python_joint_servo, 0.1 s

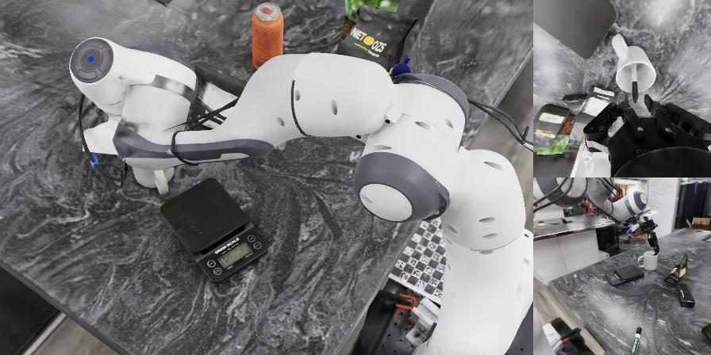R joints -3 19 8 -93 -30 116 84, 689 -47 125, 14 -40 -90, 93 36 -1, 40. Camera 60 600 1186, 28 -50 -82, -87 -50 0
arm.servo_j([-0.055, 0.334, 0.140, -1.620, -0.527, 2.019, 1.467])
arm.gripper.move(0.040)

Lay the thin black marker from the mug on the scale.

arm.servo_j([-0.070, 0.323, 0.138, -1.668, -0.528, 2.085, 1.452])
